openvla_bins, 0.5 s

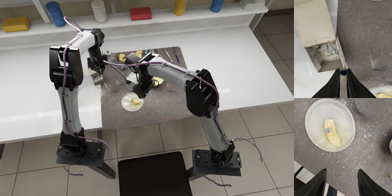R -19 -23 901, -8 46 88, 54 -73 42, 45. L -254 -144 994, -1 53 85, 97 -19 13, 9. Camera 872, 1 -49 -87

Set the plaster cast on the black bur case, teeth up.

104 131 140 125 124 110 125 110 130 132 127 131 133 14
